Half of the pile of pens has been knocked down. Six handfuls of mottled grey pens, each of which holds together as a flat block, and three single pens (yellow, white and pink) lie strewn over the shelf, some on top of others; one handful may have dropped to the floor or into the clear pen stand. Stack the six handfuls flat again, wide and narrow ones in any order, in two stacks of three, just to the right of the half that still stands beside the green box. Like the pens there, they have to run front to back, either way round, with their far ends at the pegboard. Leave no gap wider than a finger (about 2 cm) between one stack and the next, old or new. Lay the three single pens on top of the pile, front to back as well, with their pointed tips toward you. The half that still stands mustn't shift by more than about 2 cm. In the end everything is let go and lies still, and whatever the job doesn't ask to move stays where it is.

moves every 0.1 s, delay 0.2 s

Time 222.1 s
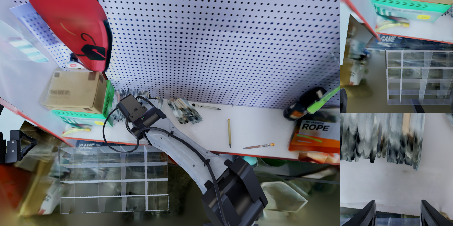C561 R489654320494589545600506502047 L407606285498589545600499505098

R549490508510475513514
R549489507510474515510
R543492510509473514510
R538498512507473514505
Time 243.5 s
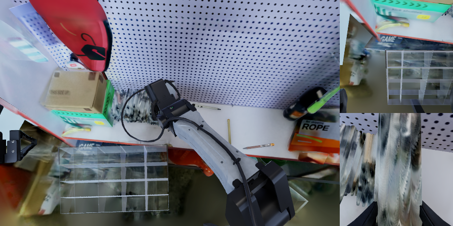C561 R500645335494580560600502507039 L407606285498589545600499505098

R479529504496514497490
R489533504496511496490
R496537503496508496490
R501537502497505496490
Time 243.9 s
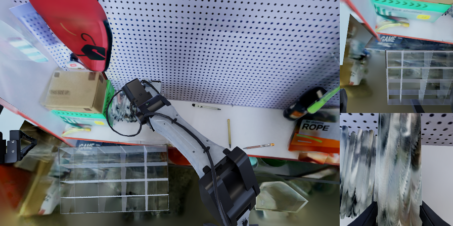C561 R489648338500581559600503496039 L407606285498589545600499505098

R502535502497504496490
R501532502498502497490
R501533501498502497490
R502531500498501496515
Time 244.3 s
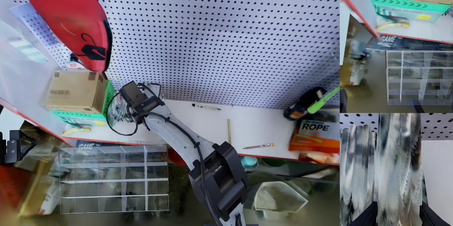C561 R488653339503581558600502491039 L407606285498589545600499505098

R503529499497501496515
R504527498497501496514
R504529496496501496500
R504530495495500495500
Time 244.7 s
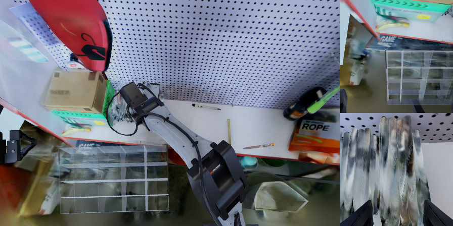C561 R488653340503580560599503490052 L407606285498589545600499505098

R505530494495500495500
R505528493495500495500
R504521494496500496500
R501508497
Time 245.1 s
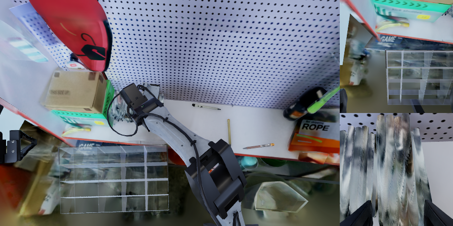C561 R488657340505581559599502490052 L407606285498589545600499505098

R499499500
R498497500
R498497500
R498497500
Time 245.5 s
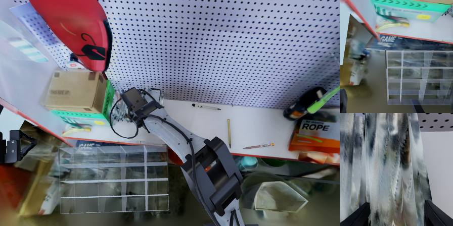C561 R489661339507582556599498490052 L407606285498589545600499505098

R499497500
R499497500
R499497500
R499497500
R499497500
R499497501
R500497501
R500498501
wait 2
R499494496
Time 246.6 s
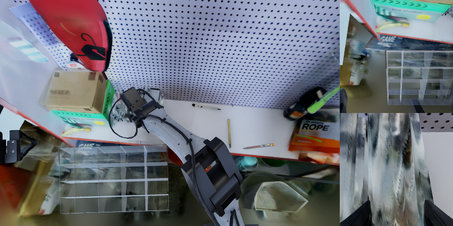C561 R489661339507582557599498490052 L407606285498589545600499505098

R498488491
R498479485
R497469481
R506460480503497501500
R516455481505494501500
R533466486506489500500
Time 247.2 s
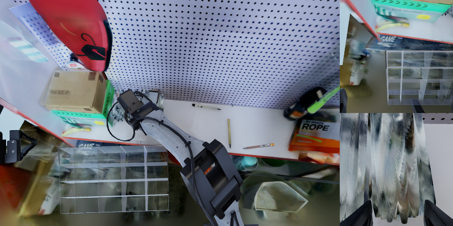C561 R487659335508583555600497491052 L407606285498589545600499505098

R544481493507484498500
R552493500508478498493
R555496506510474499493
R555492507513468500490
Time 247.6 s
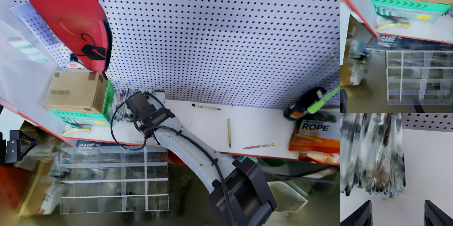C561 R498650329504581559600496499051 L407606285498589545600499505098

R553486508516464502494
R549487513519460503492
R545490517520458502495
R535497523520457502494
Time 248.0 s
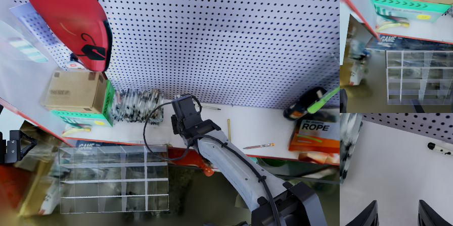C561 R523653328493578562598494519040 L407606285498589545600499505098

R526501525520457501500
R518506527520458502495
R514513526518460502500
R514510528518462503495
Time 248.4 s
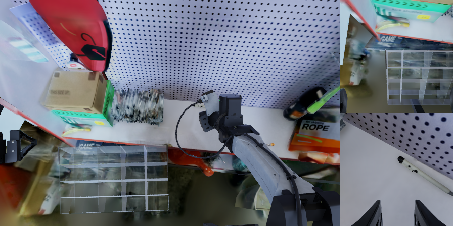C561 R542654336474569567589490545033 L407606285498589545600499505098

R516503531521463504500
R515499529521465504500
R514501523519468505500
R507502512514472505500
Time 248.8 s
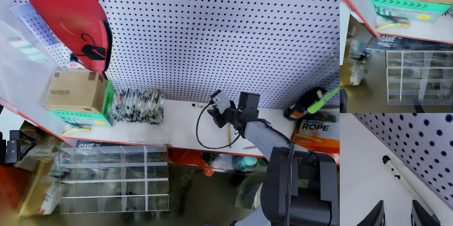C561 R552662345454562563573486567028 L407606285498589545600499505098

R502502504510477505500
R495500496507483505500
R492499492504488505500
R492499491502491505500
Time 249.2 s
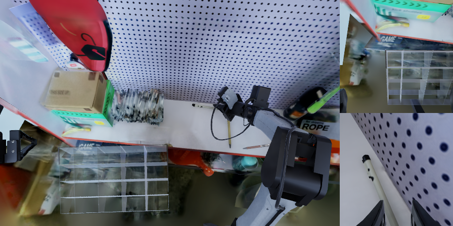C561 R558664353442555560558477578028 L407606285498589545600499505098

R493500493502493505500
R495499494501494505500
R495500495501495505500
R497500495501496505500
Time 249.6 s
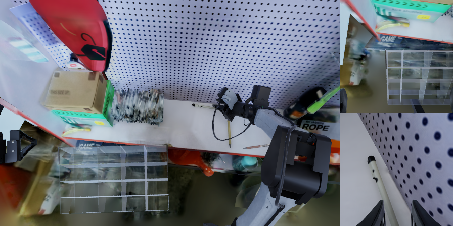C561 R557664352438553557554476581028 L407606285498589545600499505098

R498499497501498504500
R498499498
R498500499
hold
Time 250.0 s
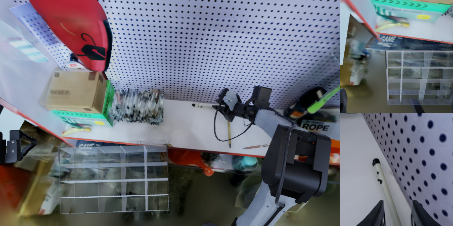C561 R556663351434550556552477582028 L407606285498589545600499505098

R500502499
R500502499
R500503498
R500503498
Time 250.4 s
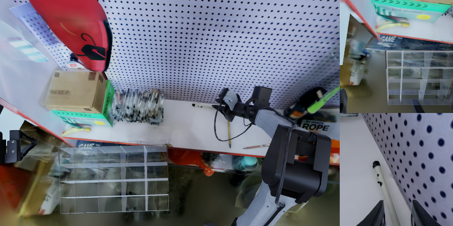C561 R556663352433549556552476582028 L407606285498589545600499505098

hold
hold
hold
hold
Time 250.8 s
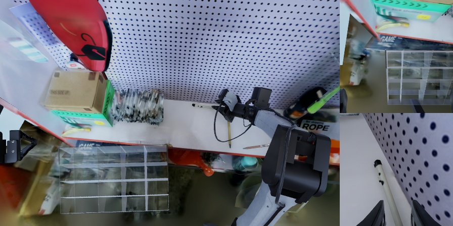C561 R556664351433549556552477582028 L407606285498589545600499505098

R500505502497502500500
R500511504494504501500
R500517506492505501500
R501522509491507501500
R501521510493506500500
R500516511496505500500
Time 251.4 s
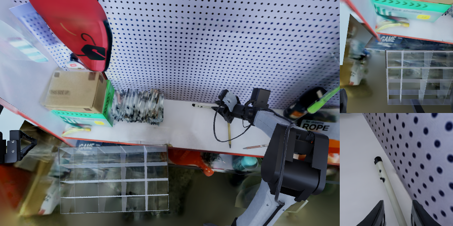C561 R556667351434551555555483582028 L407606285498589545600499505098

R499511511498503499500
R499509510
R499508509
R499507509502501498500
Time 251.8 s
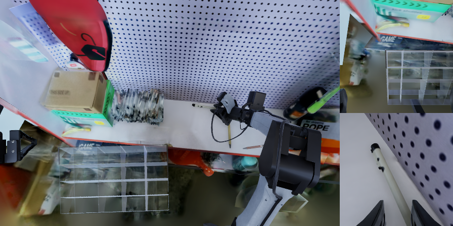C561 R556674351435554554558489580028 L407606285498589545600499505098

R499505508
R499504506
R498504504
R498503504
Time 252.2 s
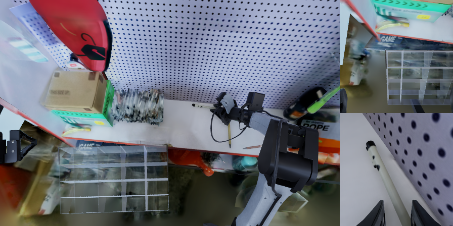C561 R557675353436553555559488580028 L407606285498589545600499505098

R498503504
R498503503
R499503502
R500503501
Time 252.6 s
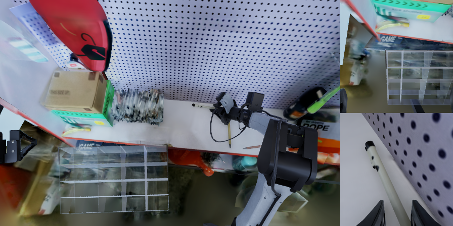C561 R556675353436553556559487580028 L407606285498589545600499505098

R501502501
R501502500
R501503499
R501503499
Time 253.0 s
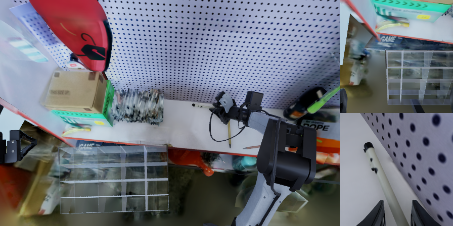C561 R556675354436553556559487580028 L407606285498589545600499505098

R501503498
R501502499
R501502499
R501502499
R500504498497500501500
R499505497496500502500
R499505495494500503500
R498505493492500504500
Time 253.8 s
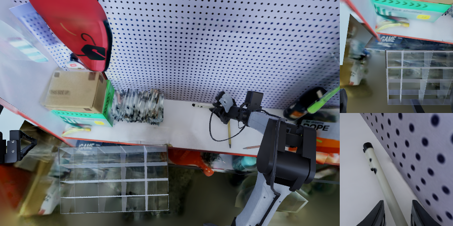C561 R556675354436553556559487580028 L407606285498589545600499505098

R497505489491500504500
R497505485490501504500
R495505482489501503493
R494505478488500502493
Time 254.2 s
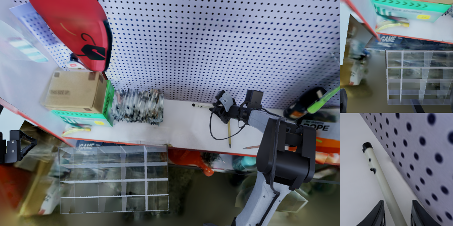C561 R556675354436554554559490580028 L407606285498589545600499505098

R493505475488500500493
R491504472488500499500
R490504472489500497500
R490504471489500496500
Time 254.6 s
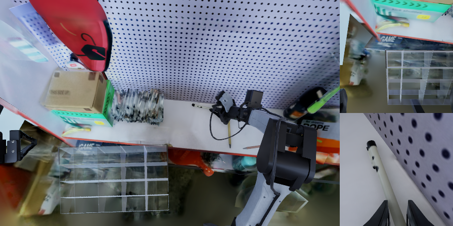C561 R555676352436557552560494580019 L407606285498589545600499505098

R491504474490500497500
R492504477491499497500
R494503481493499499500
R495503483494499499500
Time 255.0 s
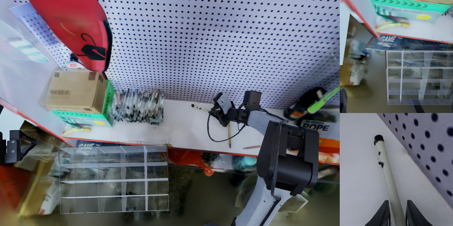C561 R554676348439562549560496580018 L407606285498589545600499505098

R495503484494499500500
R495503484495499500500
R495502485495499500500
R495502486495499500500
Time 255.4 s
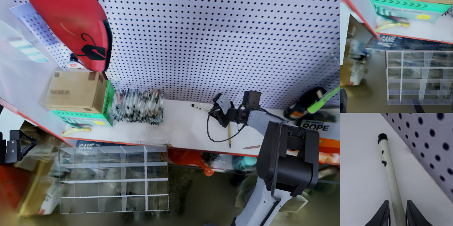C561 R554676348439563548560497580018 L407606285498589545600499505098

R497502491497499500500
R498503495
R499502497
R499502497
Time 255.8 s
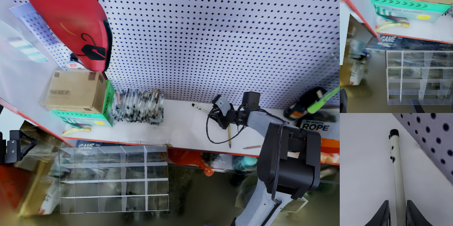C561 R553676345439565546560500580018 L407606285498589545600499505098

R499502498
R499502498
R500502499
R500502499
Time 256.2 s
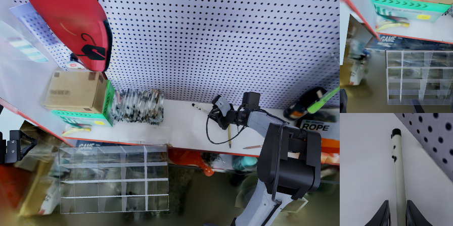C561 R553676344439565545560500580018 L407606285498589545600499505098

R499502499
R500502499
R500502499
R500502499
R500502499
R500502499
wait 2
R501503501499500500494
R501504501499500500494
R502503502500500500485
R502503503500501500488
R503503504500501500494
R503503504500501500494
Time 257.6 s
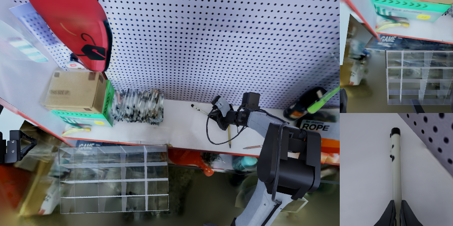C561 R552676343438565544559501581008 L407606285498589545600499505098

R503503504500501500494
R503503504
R503503504
R502503504
R503503504
R503503504
R503503504
R503503504
R503503504
R503503504
R503503504
R503502504
R503503504
R503503504
R503503504
R503503504
R502497503
R502492501
R501483499
R500473496
R493461492501505499494
R487450492502509499494
R473438494505517499494
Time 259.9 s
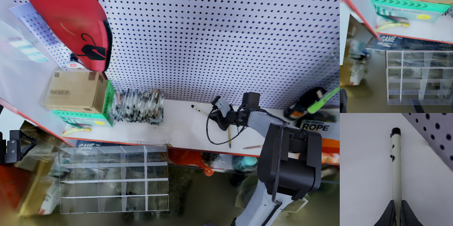C561 R552676342439567542559504580008 L407606285498589545600499505098

R464429502509523500494
R458421508513530500494
R457416514516534501494
R456418519517537502494
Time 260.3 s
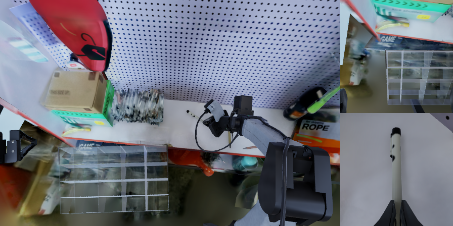C561 R542669331448574542570508571008 L407606285498589545600499505098

R454422520516539503494
R450435523516538505494
R447443526515537506494
R444445532516534507494
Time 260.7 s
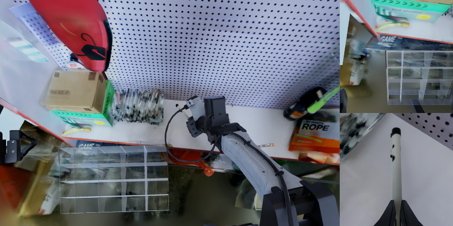C561 R524657328467576556586500551008 L407606285498589545600499505098

R442450536516533508494
R442457533515531509494
R442461528514530509494
R447462525513527509494
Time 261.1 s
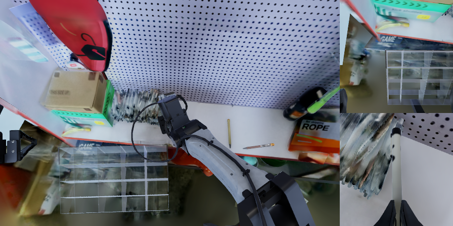C561 R503652331486575565596494528008 L407606285498589545600499505098

R451462524513525510494
R459467521512521510494
R464473519511519510494
R469479517510515510494
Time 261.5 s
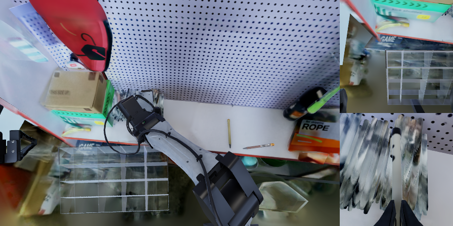C561 R485652335502572569599490508008 L407606285498589545600499505098

R471482516510513510494
R475482515510510511494
R477480516510508511494
R482474515510506512494
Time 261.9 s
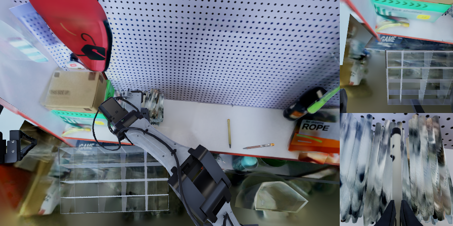C561 R476656337511571570599488496008 L407606285498589545600499505098

R485473514509504512494
R487472512508502511494
R487472512508502511494
R487472512508502511494
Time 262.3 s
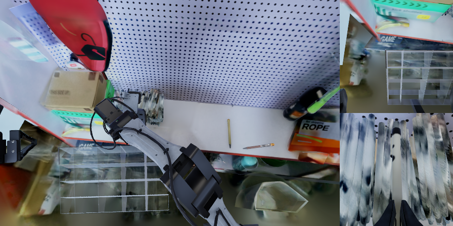C561 R474657337514570570599489491008 L407606285498589545600499505098

R487472512508502511494
R488474511508501510494
R490479509506500508494
R493484506505500506494
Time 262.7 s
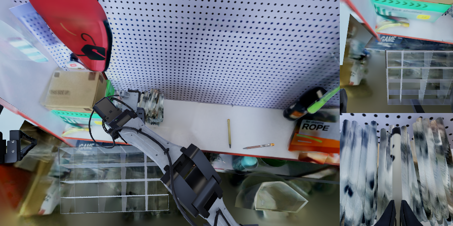C561 R473655339513568572599492490008 L407606285498589545600499505098

R496487504503500504494
R497489502502500503494
R499491501
R500493500
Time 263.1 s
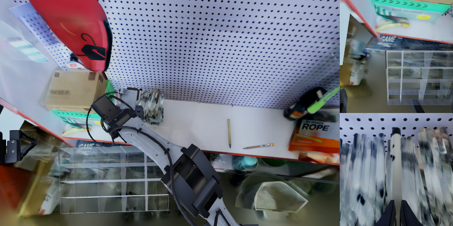C561 R471653340510566574599497489008 L407606285498589545600499505098

R501495499
R501495499
R501495499
R501496499
